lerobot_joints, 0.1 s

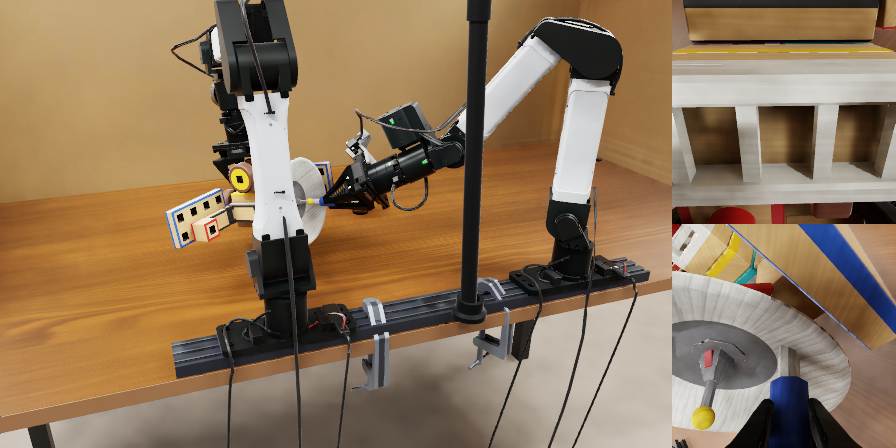R joints 52 89 36 25 -8 46, 237 100 120, 41 77 -48, 37 -62 -69, 17. L joints 1 103 87 -84 7 49, 286 232 145, -17 -13 -98, -73 -65 21, 63. Camera -722 420 517, 87 -30 -40, -33 -95 -1
{"right_j1.pos": 51.8, "right_j2.pos": 89.5, "right_j3.pos": 35.7, "right_j4.pos": 25.3, "right_j5.pos": -8.1, "right_j6.pos": 46.1, "right_grip.pos": 18, "left_j1.pos": 1.5, "left_j2.pos": 102.8, "left_j3.pos": 86.9, "left_j4.pos": -84.1, "left_j5.pos": 6.6, "left_j6.pos": 49.1, "left_grip.pos": 66}

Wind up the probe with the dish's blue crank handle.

{"right_j1.pos": 53.1, "right_j2.pos": 84.2, "right_j3.pos": 41.9, "right_j4.pos": 19.1, "right_j5.pos": -9.2, "right_j6.pos": 46.0, "right_grip.pos": 0, "left_j1.pos": 1.3, "left_j2.pos": 102.9, "left_j3.pos": 86.9, "left_j4.pos": -82.2, "left_j5.pos": 7.0, "left_j6.pos": 47.6, "left_grip.pos": 24}
